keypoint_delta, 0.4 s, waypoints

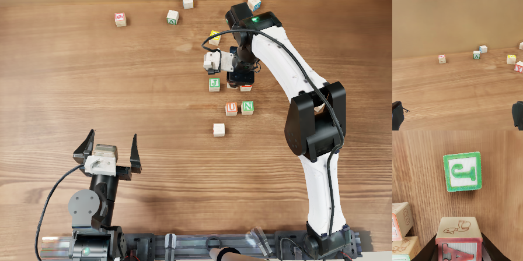R 105 846 426, -14 99 -1, 6 2 100, 29. L -190 721 220, 9 8 99, 99 7 -10, 94. Camera 902, 0 95 31, 100 0 0

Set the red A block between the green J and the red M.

R498519504498499508490498488 L500500500500499500500499500
